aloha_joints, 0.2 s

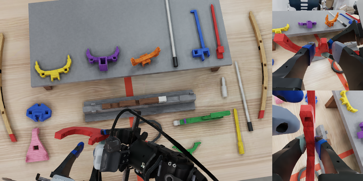R joints -7 9 -37 97 -31 24 -5, 224 77 126, 49 68 -55, 86 -29 42, 12. L joints 41 -11 4 97 -2 -15 -35, 198 102 173, 92 -38 -9, -37 -92 12, 26. Camera 130 14 824, 26 -3 -97, -12 -99 0
[0.709, -0.193, 0.071, 1.700, -0.043, -0.259, -0.606, 0.27, -0.124, 0.154, -0.651, 1.691, -0.546, 0.413, -0.082, 0.12]

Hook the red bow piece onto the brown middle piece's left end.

[0.679, -0.183, 0.078, 1.691, -0.043, -0.257, -0.574, 0.28, -0.124, 0.154, -0.651, 1.691, -0.546, 0.413, -0.082, 0.00]
